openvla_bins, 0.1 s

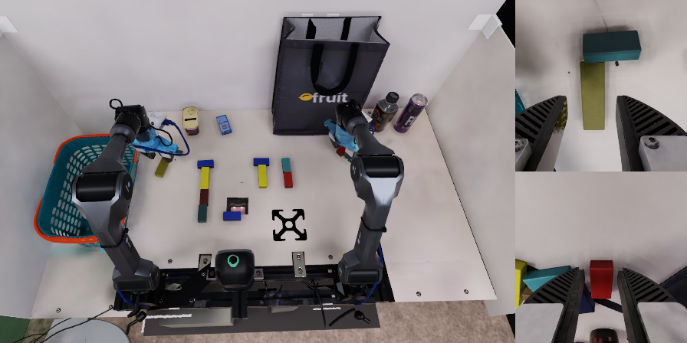R 300 -77 1094, 18 36 92, -61 -69 39, 37. L -324 -48 1024, 2 38 92, 97 22 -11, 43. Camera 931, 2 -49 -87

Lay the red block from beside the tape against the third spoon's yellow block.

128 128 128 128 128 128 102 128 128 128 128 128 128 116
